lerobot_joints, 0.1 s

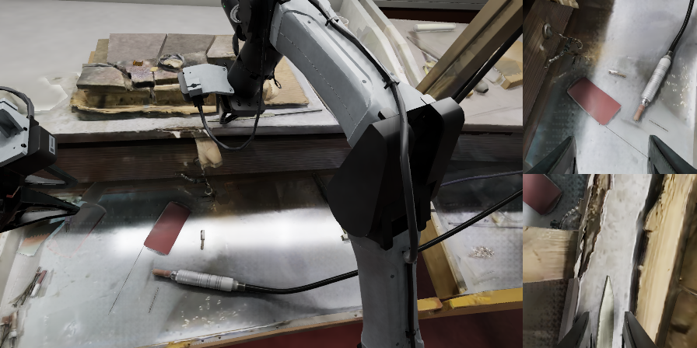R joints 16 129 134 -77 -16 -83, 465 -50 241, 20 34 -92, 95 16 27, 21. L joints 14 95 83 -82 44 94, 302 186 263, 13 -69 -71, -98 -20 1, 45. Camera 57 -2 622, 55 -20 -81, -20 -97 10
{"right_j1.pos": 16.2, "right_j2.pos": 129.0, "right_j3.pos": 133.6, "right_j4.pos": -77.2, "right_j5.pos": -15.6, "right_j6.pos": -83.4, "right_grip.pos": 22, "left_j1.pos": 14.4, "left_j2.pos": 94.7, "left_j3.pos": 83.3, "left_j4.pos": -82.0, "left_j5.pos": 44.2, "left_j6.pos": 93.9, "left_grip.pos": 46}

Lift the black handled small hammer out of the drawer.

{"right_j1.pos": 16.0, "right_j2.pos": 128.8, "right_j3.pos": 135.7, "right_j4.pos": -79.1, "right_j5.pos": -15.9, "right_j6.pos": -83.0, "right_grip.pos": 22, "left_j1.pos": 14.4, "left_j2.pos": 94.7, "left_j3.pos": 83.3, "left_j4.pos": -82.0, "left_j5.pos": 44.2, "left_j6.pos": 93.9, "left_grip.pos": 46}
